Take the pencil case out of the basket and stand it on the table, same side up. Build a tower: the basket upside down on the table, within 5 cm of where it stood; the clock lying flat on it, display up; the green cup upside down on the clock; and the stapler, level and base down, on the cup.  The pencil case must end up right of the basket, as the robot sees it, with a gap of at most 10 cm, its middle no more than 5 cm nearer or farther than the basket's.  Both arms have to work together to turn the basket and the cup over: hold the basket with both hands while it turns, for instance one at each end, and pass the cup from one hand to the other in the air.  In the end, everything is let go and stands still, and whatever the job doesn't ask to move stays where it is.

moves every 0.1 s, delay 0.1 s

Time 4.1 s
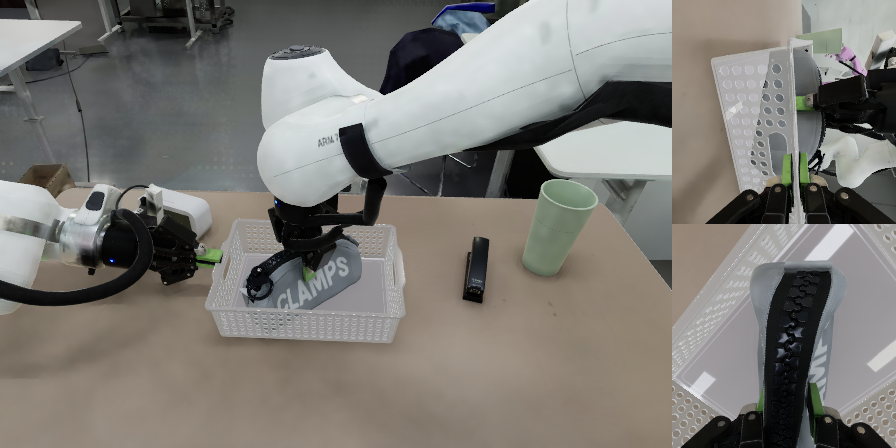C538 R489633383500600500567500425031e576528310 L457626383599515497515401500005e351538305

hold
hold
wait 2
R500480500
R500461500
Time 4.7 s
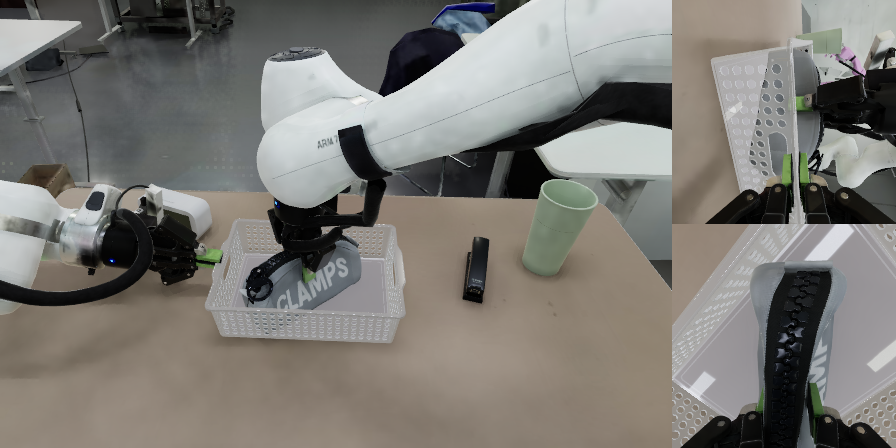C538 R488632384500600500567501425031e576527309 L457626383599515497515401500005e351538305

R505440499499503500490
R509436497499504499490
R522450496499504499490
R533463494499505500490
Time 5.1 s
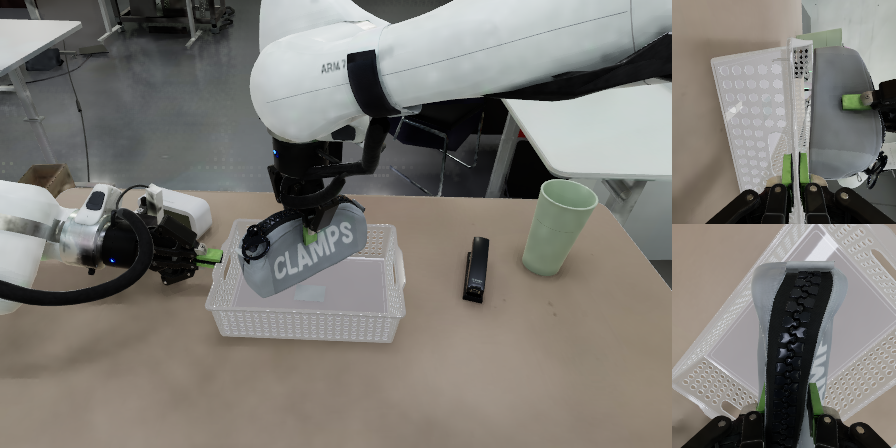C538 R491609383500600500563500422030e580521302 L457626383599515497515401500005e351538305

R551480492500505500490
R561489489500504500490
R565496486500504501490
R566496488500504501490
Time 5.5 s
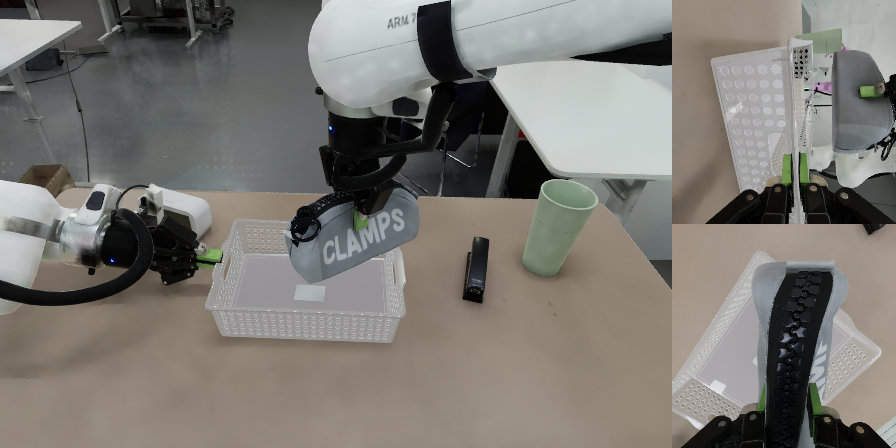C538 R512604381501600500557499418030e588514291 L457626383599515497515401500005e351538305

R566497488500503501490
R565497487500503501490
R565497487500504501490
R566496487500504500490
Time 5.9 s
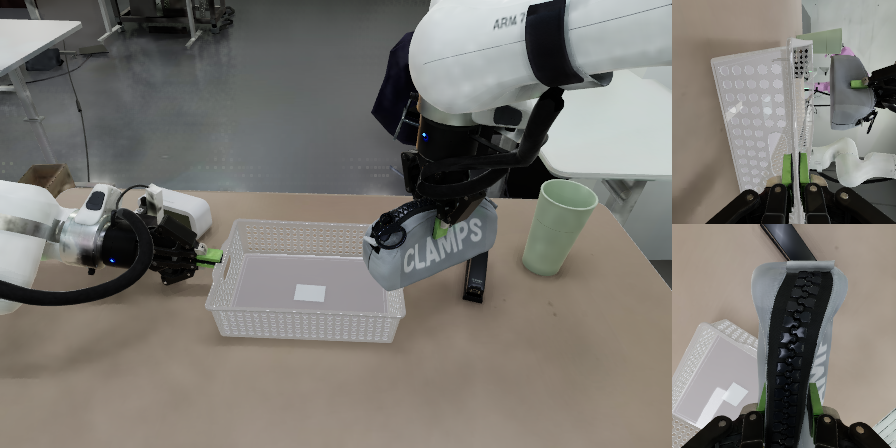C538 R540603376500600500552499415030e596509275 L457626383599515497515401500005e351538305

R562499488500504501490
R561502488500504501490
R549514490
R538524492501502500490
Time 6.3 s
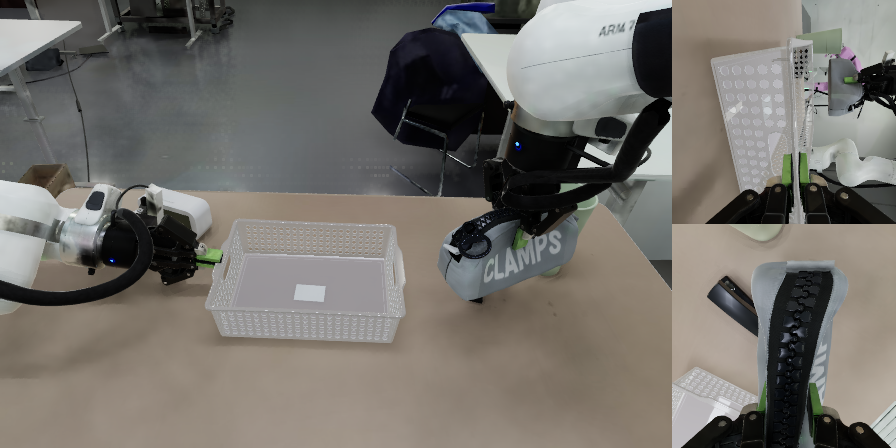C538 R569606372500600499546499411030e601508263 L457626383599515497515401500005e351538305

R521542495
R512551497
R504548499
R501538501
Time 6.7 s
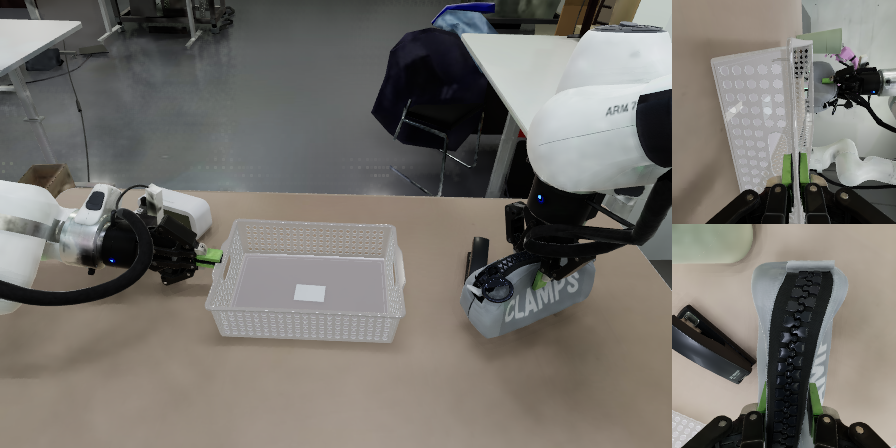C538 R575624370501600500545499411030e601508264 L457626383599515497515401500005e351538305

R500519501
R501509500
R501500500500500501536
R501498500500500500536
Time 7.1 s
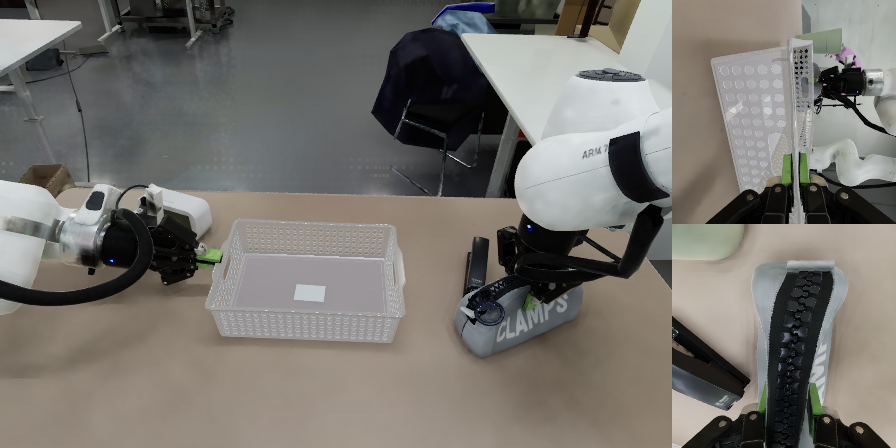C538 R575633370500600500545500411029e601508270 L457626383599515497515401500005e351538305

R501498500500500500536
R501498500500500500528
R501498500500500500520
R501498500500500500512
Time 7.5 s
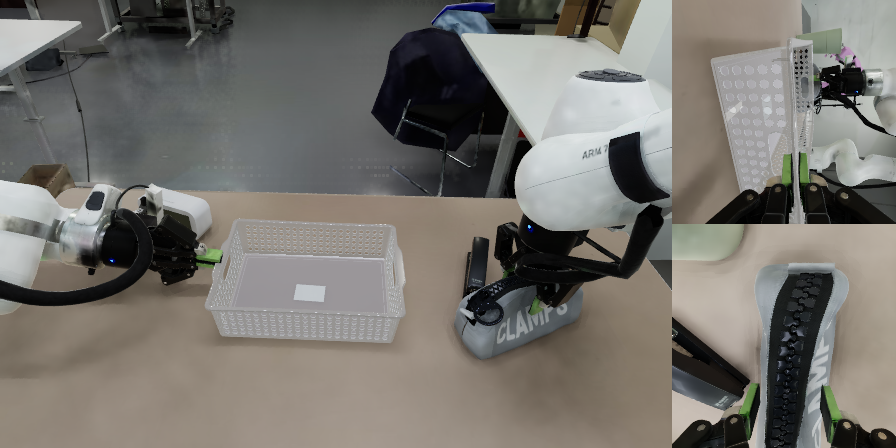C538 R575633370500600500545500411058e601508270 L457626383599515497515401500005e351538305

R501498499
R501498499
hold
hold
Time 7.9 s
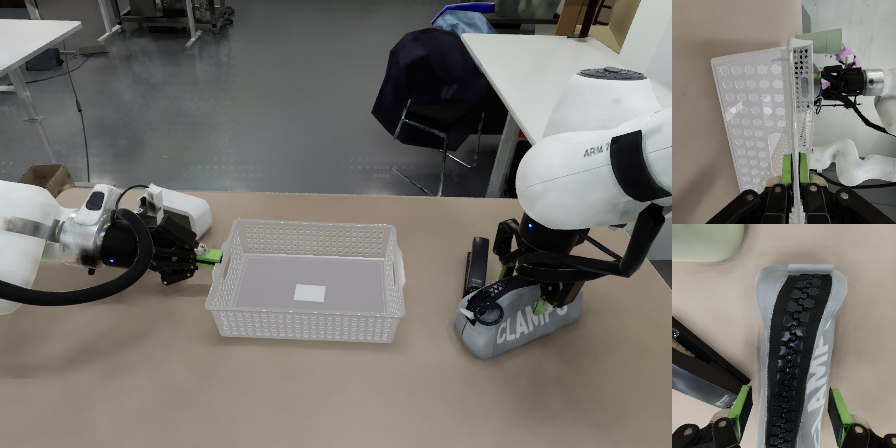C538 R575632370500600500545500411066e601508270 L457626383599515497515401500005e351538305

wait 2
R500489500 L500496500
R500477500 L499492500500500498495
R494460501500496507475 L497481500500500495495
R488453501500492513475 L496473500500499493495
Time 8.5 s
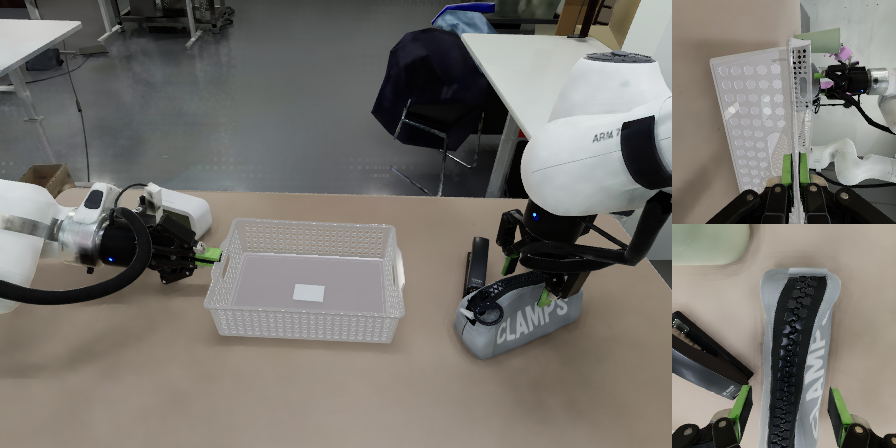C538 R575626371499600501546501411064e602508266 L456624383599514497514401500005e351537304

R478458504503484525477 L495466501500499493496
R469467506506478533486 L496464501500500494496
R467472508509477538495 L495460501500500495496
R468470509512478537500 L494459501500500496496
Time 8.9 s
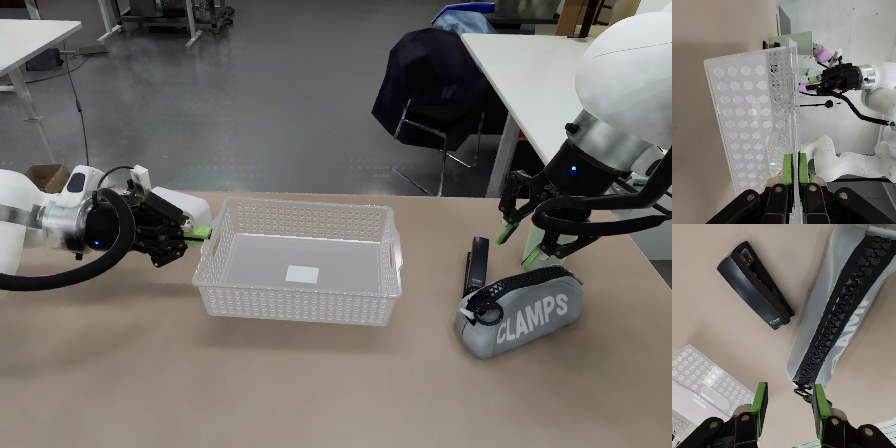C538 R565609373461592502562528427040e607508260 L454611383600505497505400500004e349536298

R465469510516480536500 L494456500500500497496
R465473510517482536500 L494456500
R464476510520485536500 L494458500500499498496
R464475512522488536500 L495461500
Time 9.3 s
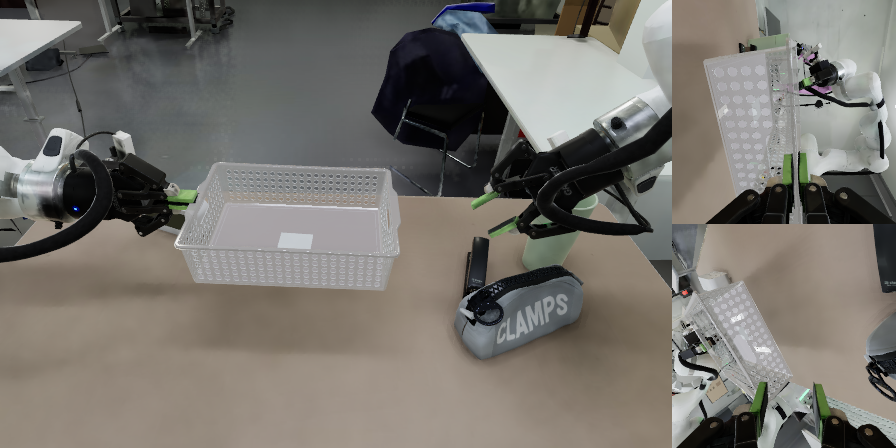C538 R549594376415552502548579462040e610509268 L451593383600502497502400500004e350531289

R463477512523492535500 L497472500500500497496
R464479512523494535500 L498481500
R473486510518497526500 L499490501
R482492508512499517500 L500493501
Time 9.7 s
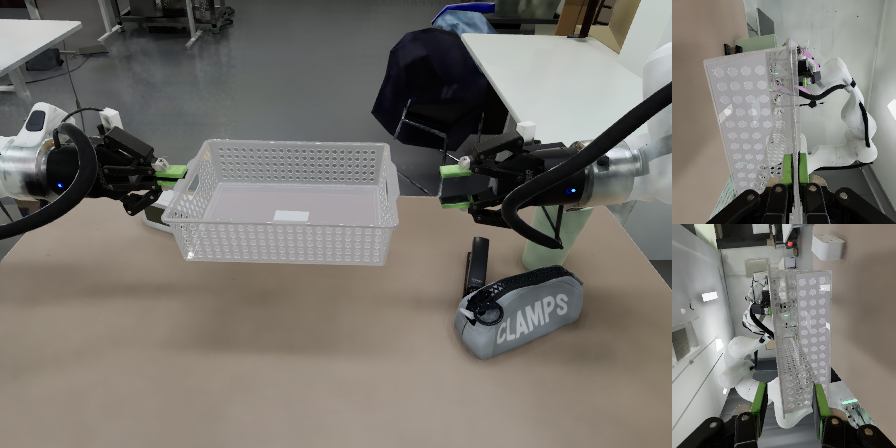C538 R535586380400506503506600495040e607510280 L450586383600501497501400501004e350529285

R492493504506500506500 L500495500
R498496502 L501495500
L500495501
L500495501
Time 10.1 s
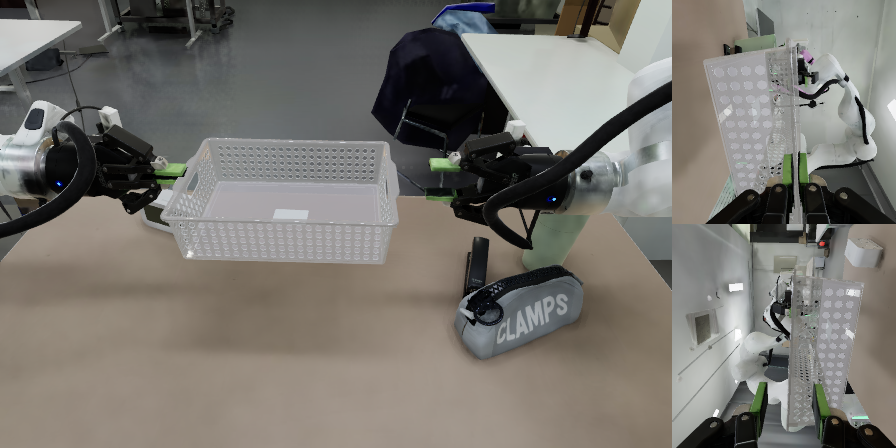C538 R533584381400500503500600501040e605510286 L450585383600501497501400501004e350529285

L500496501
L500498500
hold
hold
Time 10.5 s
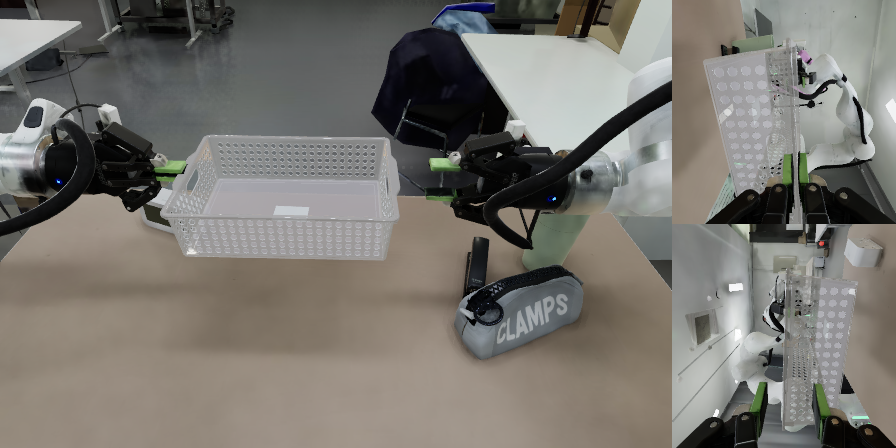C538 R532584381400501503501600500040e604510285 L450584383600500497500400500004e350529285

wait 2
R497501500
R494501500
R486500501
R480499502
R477500501
R478500502
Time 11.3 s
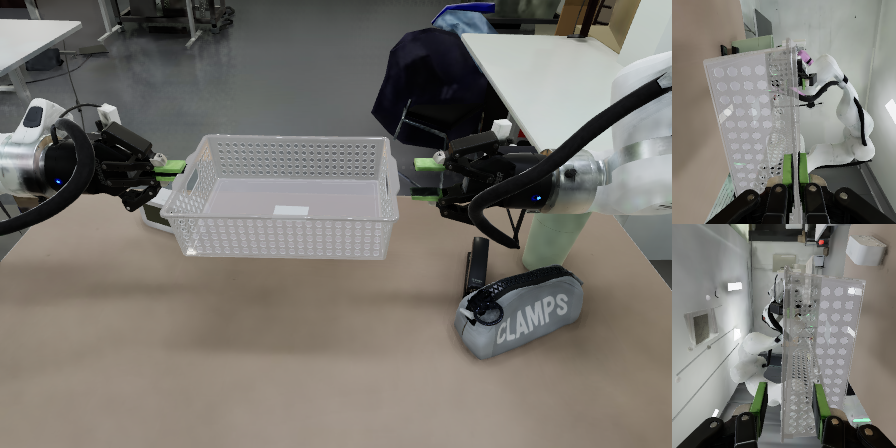C538 R525585381400501502501600500040e603511286 L450584383600500497500400500004e350529285

R485500502
R489500502
R496500501500501501460
R498499501500501501460
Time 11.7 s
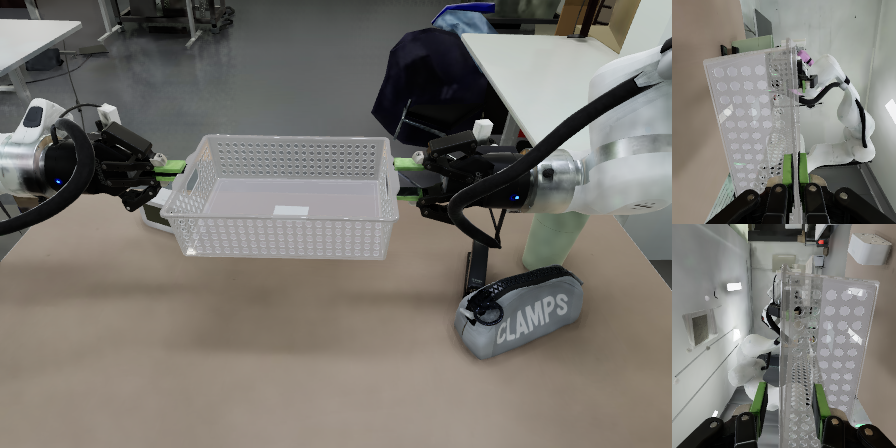C538 R520584381400500503500600500038e602511286 L450584383600500497500400500004e350529285

R500500500500500501463
R500500500500500500472
R499500500500500500481
R498500500500500500489
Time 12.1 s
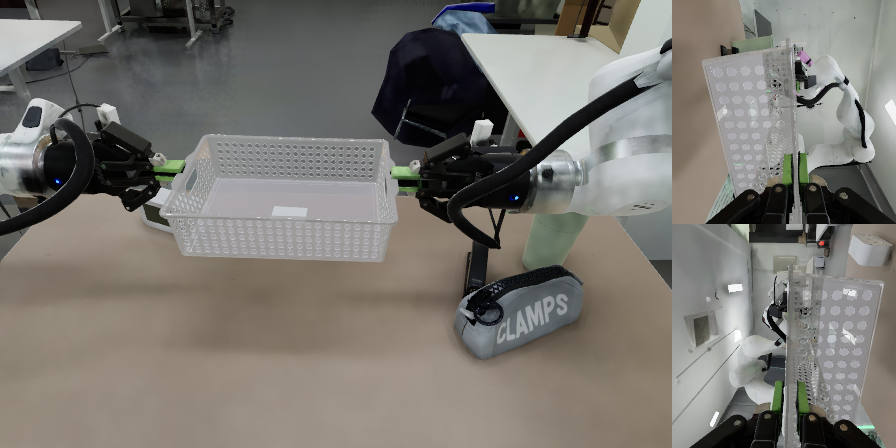C538 R521585381400500503500600500008e602511287 L449584383600500497500400500004e350529284

R498499499
R498499499
R498499499
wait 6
R498500499490500501496 L501500500490500501496
R498500499480500501496 L501500500480500501496
R499499500465500501496 L502500500465500501496
